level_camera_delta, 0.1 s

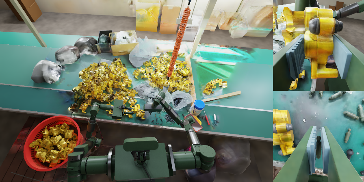R 115 1234 578, -10 98 17, 100 10 0, 7. L -49 1041 490, 97 24 -5, -3 -12 -99, 34. Camera 1305, -1 84 55, 100 1 0

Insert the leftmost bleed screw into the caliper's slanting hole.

R477490463487519521493 L501498500500500500466
